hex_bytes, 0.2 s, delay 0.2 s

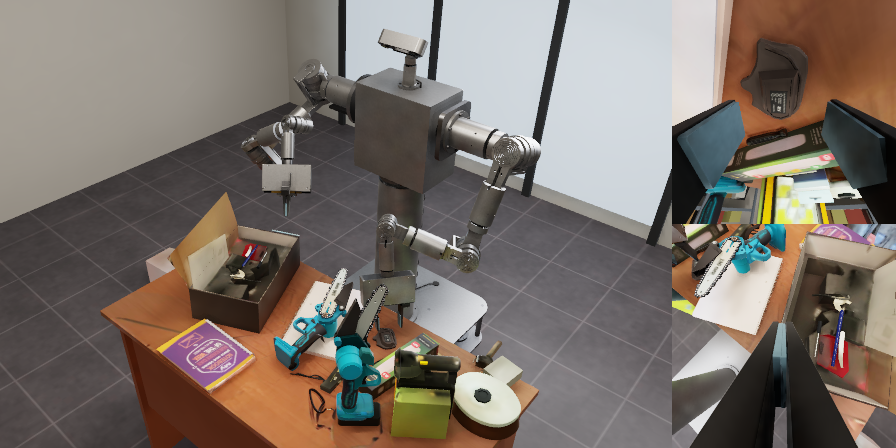R -156 1086 1652, -2 83 -56, -100 0 4, 0. L 153 1269 1344, 5 95 -31, 98 0 17, 60. Camera 1330, 0 56 83, 100 0 0

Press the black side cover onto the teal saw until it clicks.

800800800800800800FFF8327E98B280C813842570
